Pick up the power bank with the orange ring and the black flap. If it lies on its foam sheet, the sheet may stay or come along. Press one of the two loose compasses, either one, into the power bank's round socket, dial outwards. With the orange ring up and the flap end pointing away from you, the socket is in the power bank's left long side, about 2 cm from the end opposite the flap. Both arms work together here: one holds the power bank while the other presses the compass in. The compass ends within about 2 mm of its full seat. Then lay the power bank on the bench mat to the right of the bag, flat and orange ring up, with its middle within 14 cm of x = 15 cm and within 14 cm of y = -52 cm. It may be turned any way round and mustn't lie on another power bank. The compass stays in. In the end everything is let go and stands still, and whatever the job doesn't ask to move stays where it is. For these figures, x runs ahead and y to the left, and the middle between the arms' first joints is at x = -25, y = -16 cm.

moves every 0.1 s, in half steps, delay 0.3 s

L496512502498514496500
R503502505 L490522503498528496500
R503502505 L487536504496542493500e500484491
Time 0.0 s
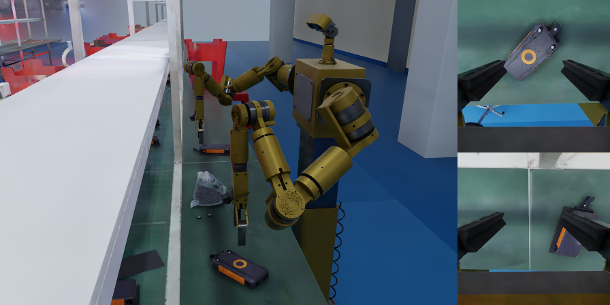C521 R461668733501600498484502599092e492616774 L511666505501600502488498599091e541619471

R502502504 L484546504495554489500e496480491
R502502504 L482548495492556488500
R502502504 L481548503495558489500
L483550506495558489500
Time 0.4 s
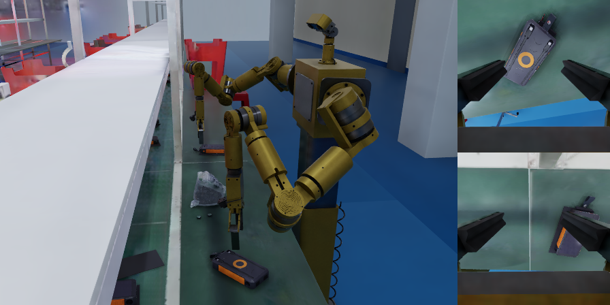C521 R461668733501600498484502599092e492616774 L510672507507600500516499599091e541619471

L484552504495556489500
L490544503497532495500
L497536499497510499500
L499520498
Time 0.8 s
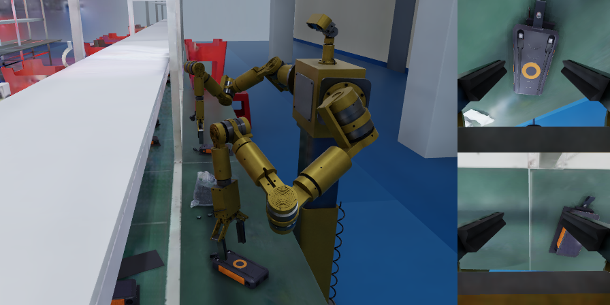C521 R461668733501600498484502599092e492616774 L507683506513599491557500582091e538619474

L497506499
L496498500
L496498500
L494498501
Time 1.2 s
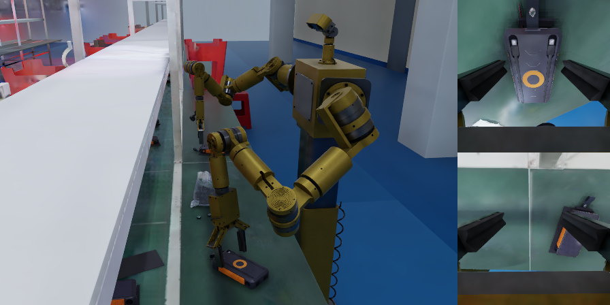C521 R461668733501600498484502599092e492616774 L507689507515598489564499577091e538620475

L494498501
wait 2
L501504497502498499500
L504510496
L503514496
L503516496
L503516496
L503516496
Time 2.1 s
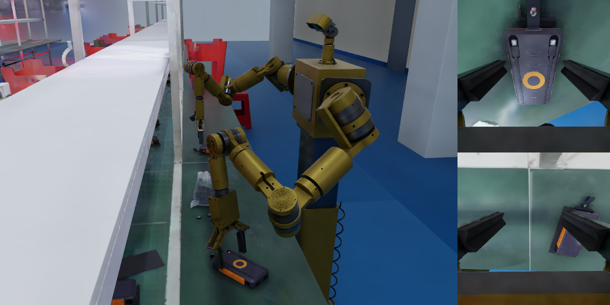C521 R461668733501600498484502599092e492616774 L507690506515598489564499577091e539621475

L503514496
L504514498
L504508498
hold
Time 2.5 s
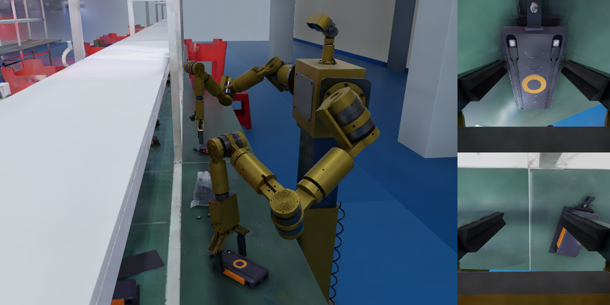C521 R461668733501600498484502599092e492616774 L507693506514598490564499577091e540622474

L499500498501500502474
L498500501501500502474
L500500500500500500482
L500500500500500500482
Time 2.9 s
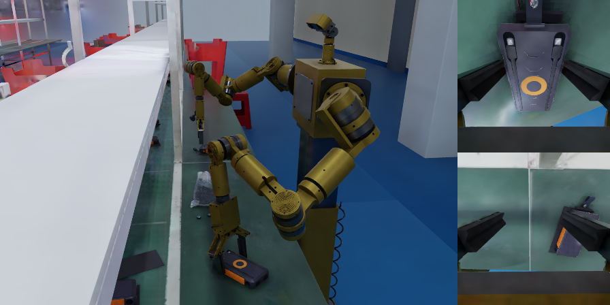C521 R461668733501600498484502599092e492616774 L507695506514598490564499577088e541622474

L504498503500500500482
hold
hold
hold
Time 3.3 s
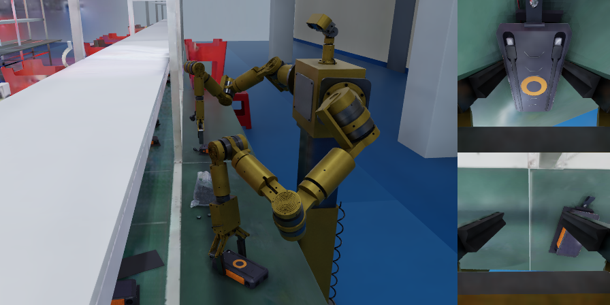C521 R461668733501600498484502599092e492616774 L507695506514598490564499577084e541622474

hold
R506494486500496500500 L500482500
R513486471499492503500 L500464500
R524472439496486506500e484482477 L494434519500494500490
R532462415496480506500e474474461 L491410536502486499490
R538450401496474506500 L482412576503474501490
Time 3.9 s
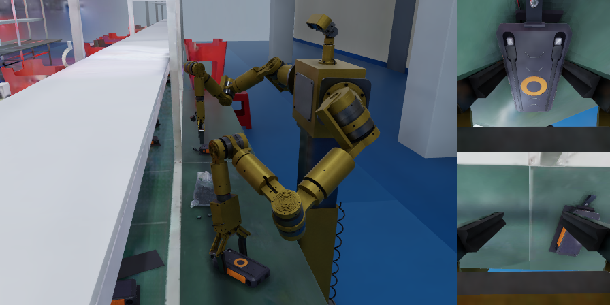C521 R462668732501600499483501598092e492616772 L508692505514598489564499577084e540621474

R543444387495472507500 L479424606502462499490
R543444380494470510500 L481430623502460499490e426448572
R543446379494470510500e473456413 L481430623502458499490e433436567
R545446379494470510500e477444418 L479428615502458499490
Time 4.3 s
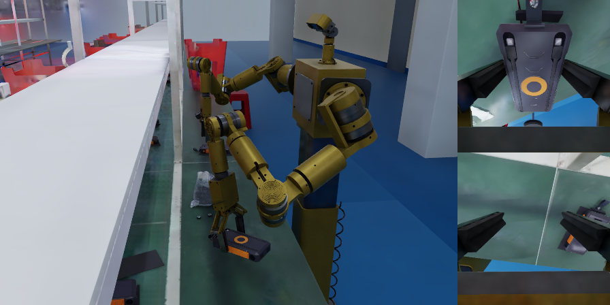C521 R470660715498600497469503595092e487612762 L507676515518598492549499587084e530616482

R543442387494470510500 L481430619502460499490
R545442384494470510500 L482436622501456497490
R547444383495472507500 L484442626501454497490e462436572
R549444382495472507500e502430414 L485450628501452497490e471438568
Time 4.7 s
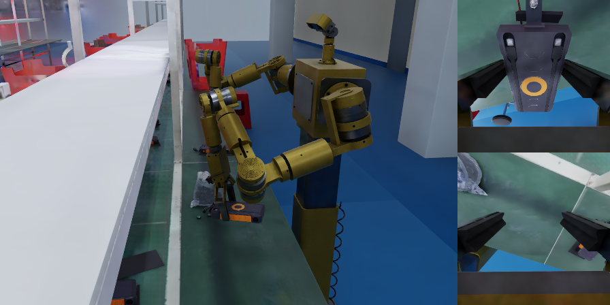C521 R479649691493599492450504587092e483604743 L504663540521598499517497598084e518606496

R549444382495472509500e505420424 L482454625501450497490
R543444389496472511500 L484466631501448497490
R548444385494470510500 L486476634501446497490
R550450384495472507500 L488486633501444497490
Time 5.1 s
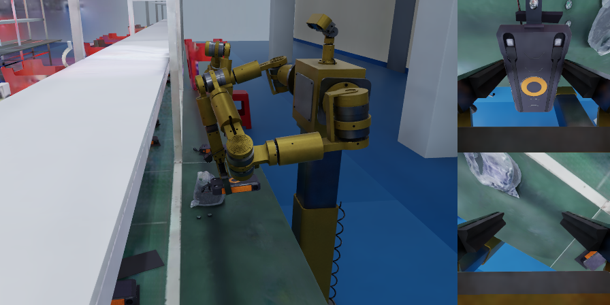C521 R489638668490599486434504575092e483594723 L501652565523597507480497598084e511595512

R550454384495474507500e533428430 L488494633500442496490
R538488392496480506500e531450445 L490498625502446495490
R517518404499486507500 L491498616501450497490
R512534434501494502500 L494498583501466497490
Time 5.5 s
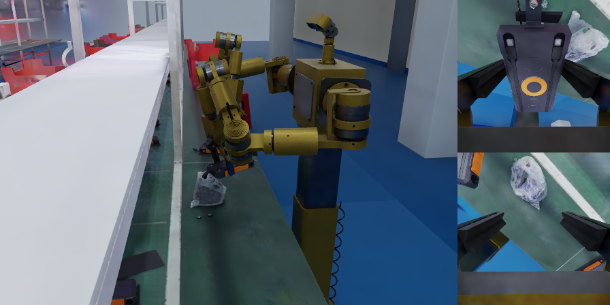C521 R498628644488597480420503560092e488582707 L498648593520596517440498580084e509590528

R508532462 L498498555502480499490
R504518485 L499500525500490500490
R503506496 L502500508
hold
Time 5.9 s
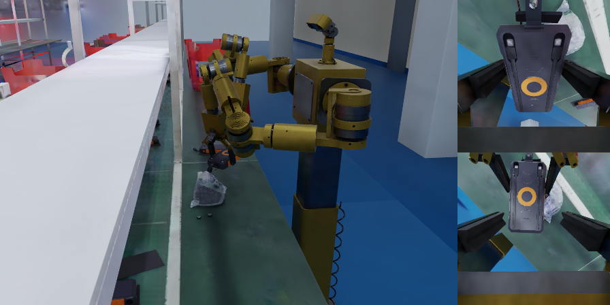C521 R502630627486596477416501554092e493577698 L495648613516596524417500557084e510587540

hold
hold
hold
R497516495
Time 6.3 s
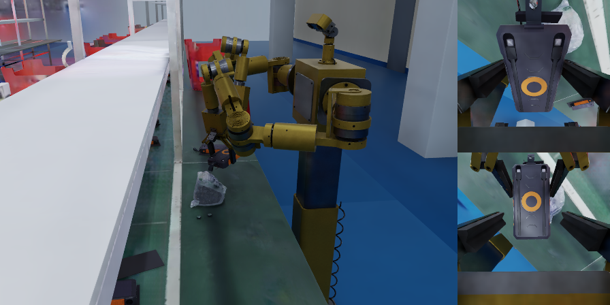C521 R502632626487597478416501554092e493578698 L496648615516596524416500554084e510587541

R497532490
R497542490
R497544490502498499500
R498538492
R497530495
R497526495
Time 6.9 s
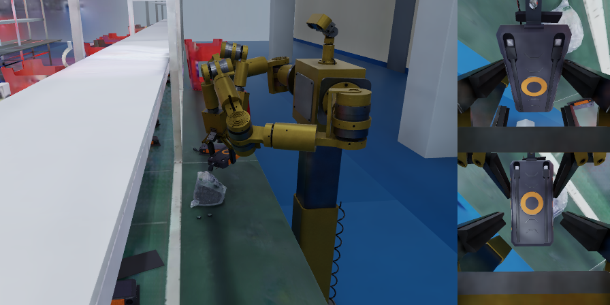C521 R501638624487597478416501554092e493582698 L496648615516596524416500554084e510587541

R497524495
R498522496
R498522496
R499512498500500500474
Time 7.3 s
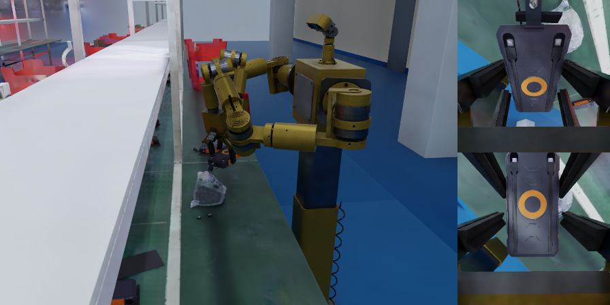C521 R501644622487597478415500553092e494585698 L496648615516596524416500554084e510587541

R500504500500500500474
R499500503500500500482
R500500500500500500483
R500500500500500500483
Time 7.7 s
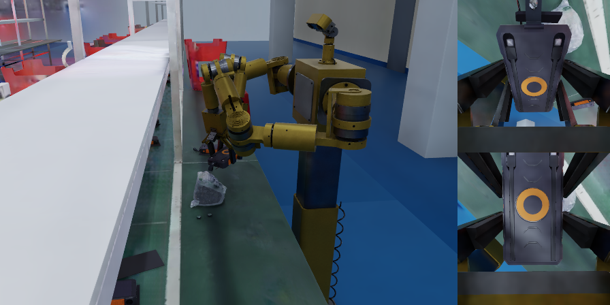C521 R500647622487597478415500553085e494587698 L496648615516596524416500554084e510587541

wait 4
L500500500500500500514
L499500498500500500507
L500500500500500500506
hold
hold
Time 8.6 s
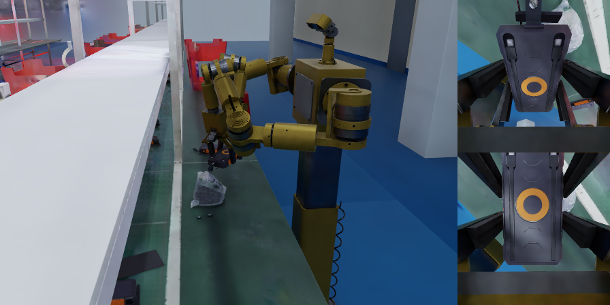C521 R500647622487597478415500553084e494587698 L496648615516596524416500554086e510587541

hold
hold
L497484495
L496466491
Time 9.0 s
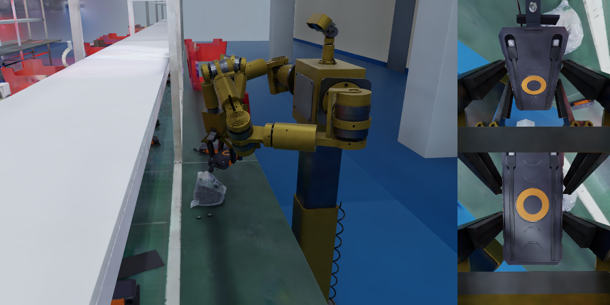C521 R501649622487597479415500553084e494588698 L495648615516596524416500554089e510586541

L484434477499506503500
L477410462497512504500
L465426439495536512500
L456454419493558517500
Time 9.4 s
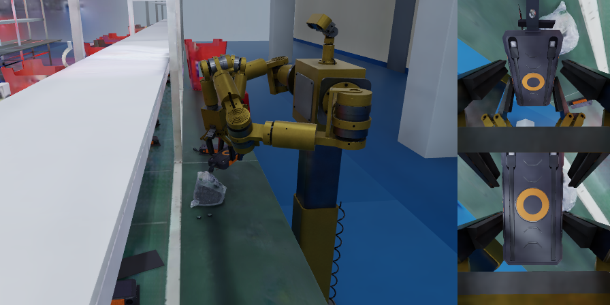C521 R501649622487597479415500553084e494588698 L494643613515596523417500555089e510583541

R496498500496506496490 L453470409490562516460
R491498500489510492490 L455476409488560517460
R479496503479520486490 L456486410489562519460
R470494508471530478490 L455496413489562519475
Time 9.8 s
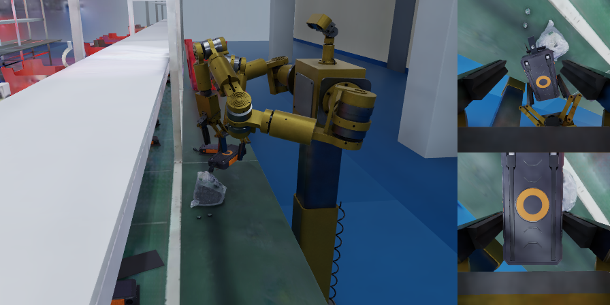C521 R501648622488597478415501553084e493589699 L488630600514598515440496580084e510571540

R461494511464536473490 L461550435491550513492
R457494512460540469490 L469598455492538511500
R456496515462540468490 L487628482496520504500
R454496516462540468490 L497636504
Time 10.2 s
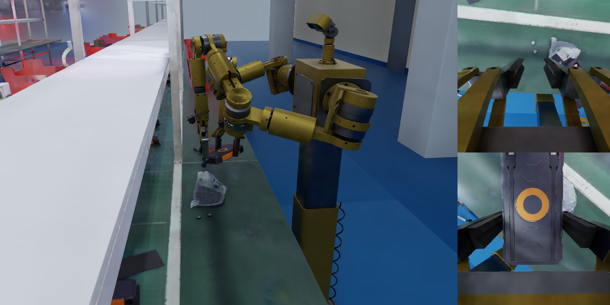C521 R497646621494593463427521565084e489596710 L478629583504600503483498598036e509570535

R456496515460542469490 L504640513
R457500517462542468490 L505640515
R461502517465536470490 L506632513
R466502517469532473490 L506622508
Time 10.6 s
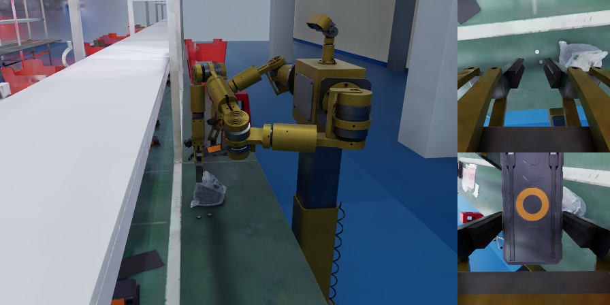C521 R488642622500578437456557570084e488613732 L474654580500600501496499600035e509586530

R478504513478524482490e534542564 L506588504
R485508510488516488490e522524545 L506560499
R494506505496506496490 L504528498
R499504503 L503510496
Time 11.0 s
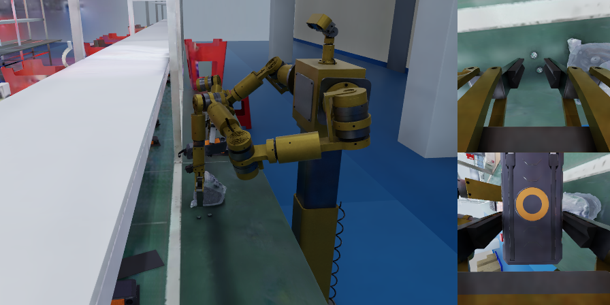C521 R481641624496560420487579560084e495628749 L475678583501600501496499600035e511600530

hold
hold
hold
hold
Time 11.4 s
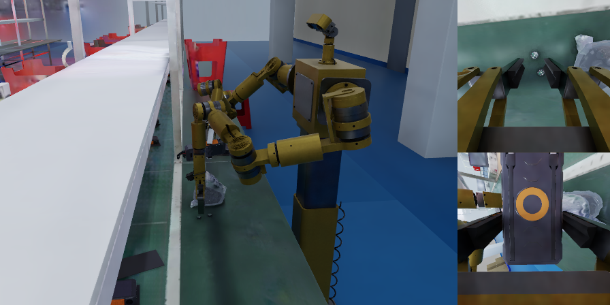C521 R480642625494557418493582557084e497630754 L475684583501600500495500600035e512603530

L492510502
L484520504
L487526502
L494528501
L497524499
L500520500
L500512500
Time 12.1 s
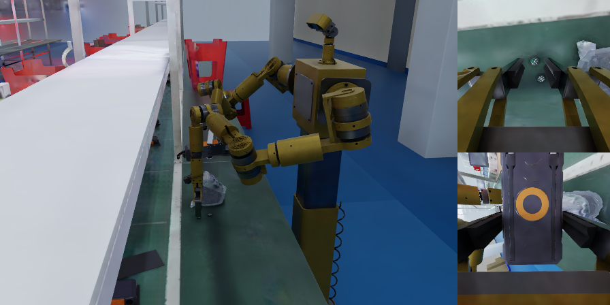C521 R480642625494557418493582557084e497630754 L472688583501600500495500600035e513604531

L503504501
hold
hold
L500502500500502500464
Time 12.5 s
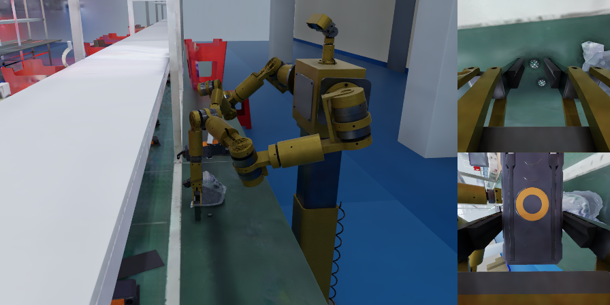C521 R480642625494557418493582557084e497630754 L472691583501600500495500600035e513605531

L500502500500502500464
L500500500500500500476
L500500500500500500491
L500500500500500500491
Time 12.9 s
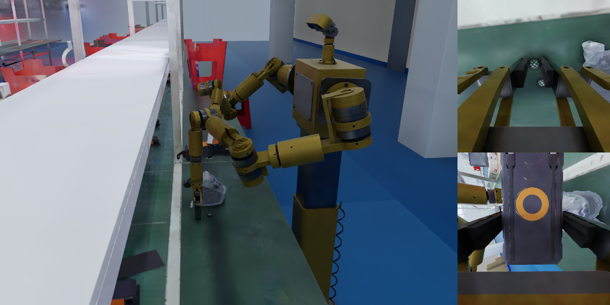C521 R480642625494557418493582557084e497630754 L472691583501600500496500600016e513605531

L500500500500500500491
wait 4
L500484500
L500466500
L500432491507498501491
L501406484516494501491
L510390502523490502491
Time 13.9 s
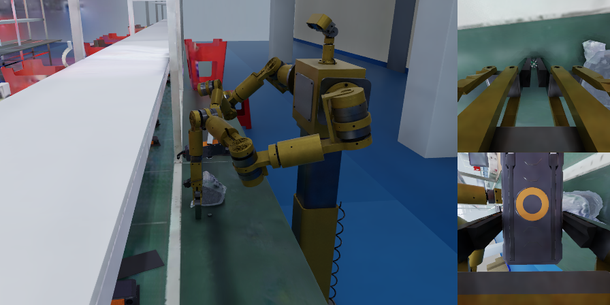C521 R480642625494557418493582557084e497630754 L472690583501600500496500600009e513605530

L520384526528488502491
L528384547528490502491
L530388556528490502491
L533390562528490502491
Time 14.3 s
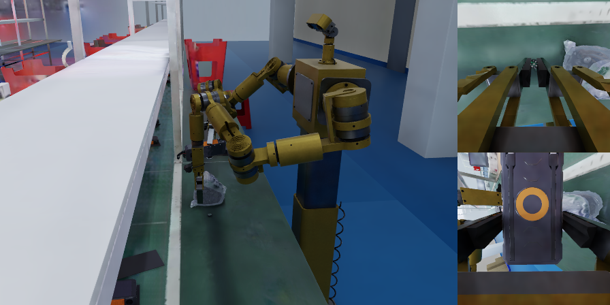C521 R480642625494557418493582557084e497630754 L475670584501599512491488599010e511600522

L533390562525490501491
L533390562525490501491
L534390564528492502491
L536392565528492502491
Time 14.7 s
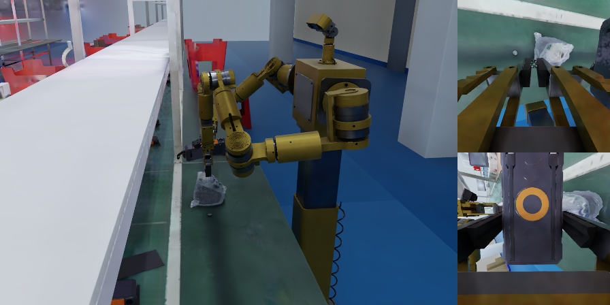C521 R480642625494557418493582557084e497630754 L482648595499595532482469593010e510596518

L536392565525490501491
L528430571521492503491
L519468575517496503491e502516535
L513506554509498500491e504528531
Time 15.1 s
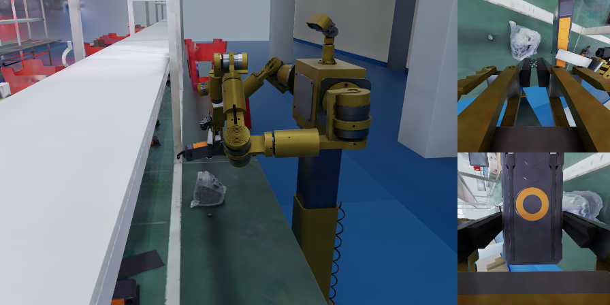C521 R480642625494557418493582557084e497630754 L489625608495587548474452584010e509591519

L506526535
L501522515
L502508504
hold
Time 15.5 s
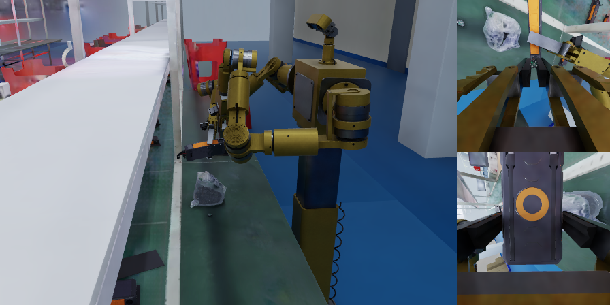C521 R480642625494557418493582557084e497630754 L493620621493582557472443578009e509592524

hold
L497508508
L496516515
L497520517
L499522516
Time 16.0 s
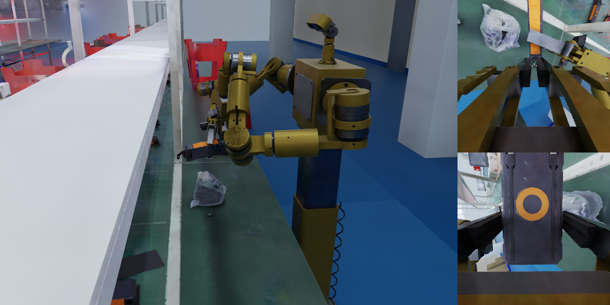C521 R480642625494557418493582557084e497630754 L493622622493582557472443577009e509594525

L500514509
L501506502
hold
hold
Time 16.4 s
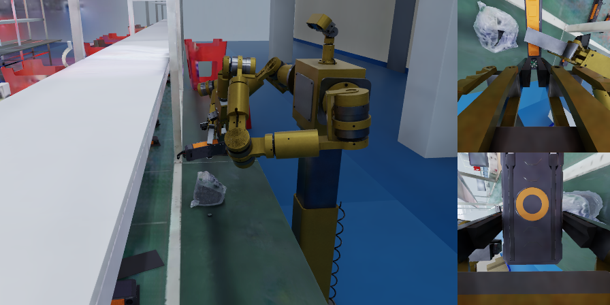C521 R480642625494557418493582557084e497630754 L492625625493582557472443577009e510596526

L499504503
L498508505
L499510507
L499512507
L500508504
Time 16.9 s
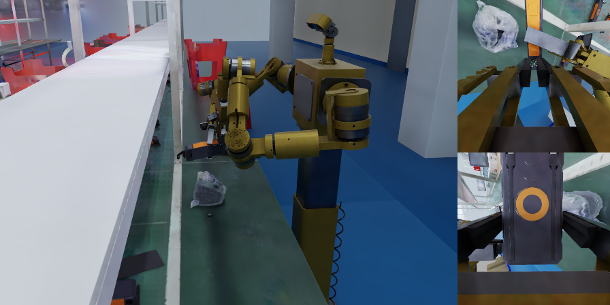C521 R480642625494557418493582557084e497630754 L492626626493582557472443577009e510596526

hold
hold
hold
L500500500500502500514
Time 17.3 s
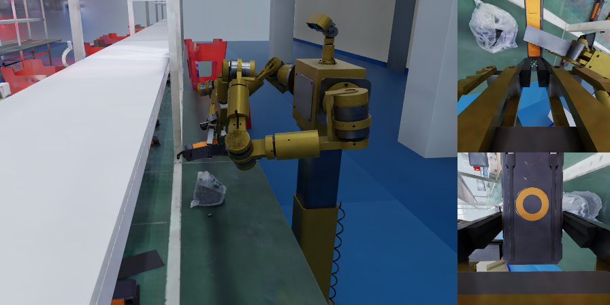C521 R480642625494557418493582557084e497630754 L492627627493582557472443577009e510597527

L500500500500502500510
L500500500500500500509
hold
hold
hold
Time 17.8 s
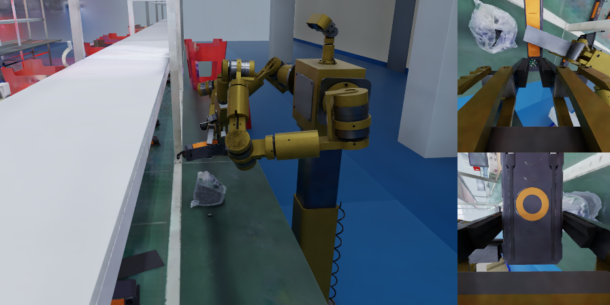C521 R480642625494557418493582557084e497630754 L492628627493582557473443578018e510597527

L500492496
L502486490
L501490493500500500481
L498496496500500500481
L500500500500500500490
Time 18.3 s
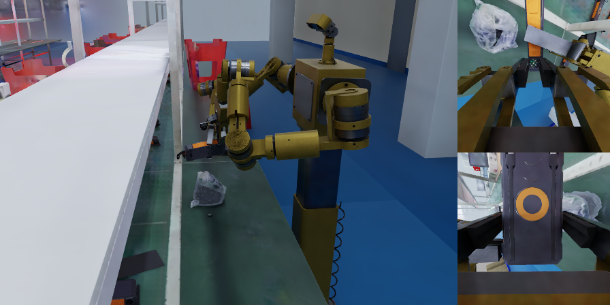C521 R480642625494557418493582557084e497630754 L492627627493582557473443578018e510597527

L500500500
hold
hold
L499504503
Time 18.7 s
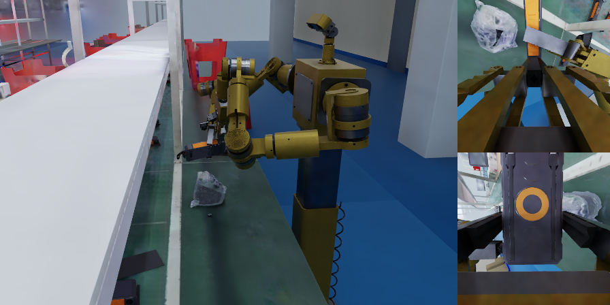C521 R480642625494557418492582557084e497630754 L492626626493581558473443577000e510597527

L498508505
L500512509
L500514509
L499514507
L499512507
L500508504
L500504500
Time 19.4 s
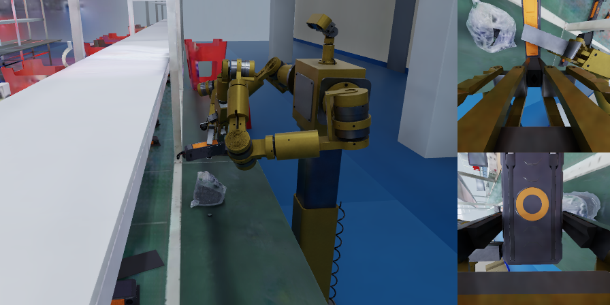C521 R480643625494557418492581558084e497630754 L492627628493581558473442577000e510597527

L503492492
L503480483
L501464475500500500540
L502454468500500500540
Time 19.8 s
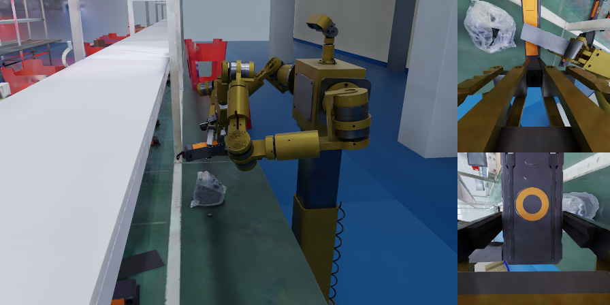C521 R479643626494558419492581558084e497630754 L492628629493581558473443577000e510598527

L500456473500500500540
L499466480501500502540
L499482489501500502540
L498494496500500500538
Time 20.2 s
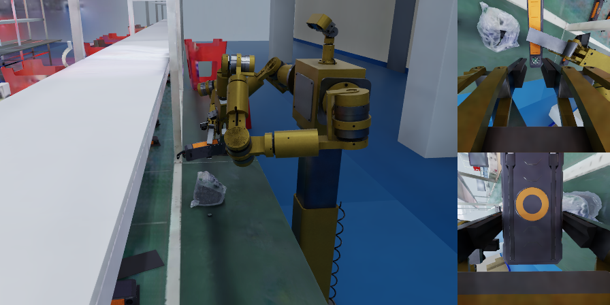C521 R480642625494557418493582557084e497630754 L492622623494582557473444578033e509594525

L500498500500500500522
L500498500500498500509
hold
hold
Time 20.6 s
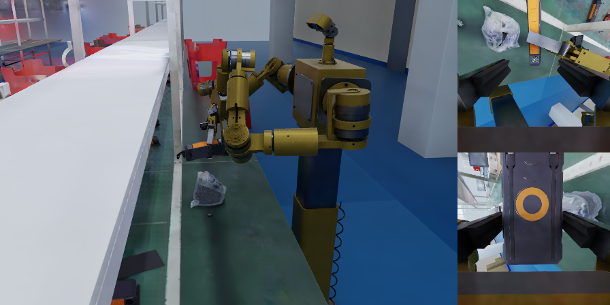C521 R480642625494557418493582557084e497630754 L492619621494582557473444578085e509592524

hold
R498504519505502502490
R497510535513502503490
R490520570524502508490
R488526597532502511490
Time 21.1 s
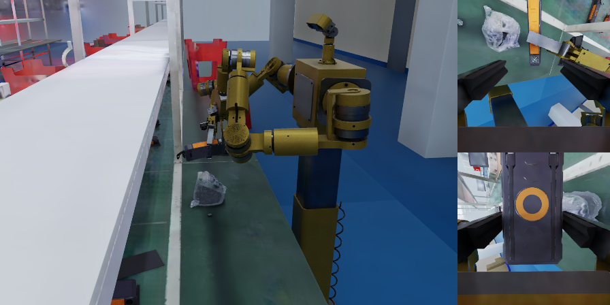C521 R480642626494558418493581558084e497630754 L492619621493582557472444578089e509592524

R484530617538504514490
R482532625541504515490
R481530628542504517490
R482530627544504516490e473416536
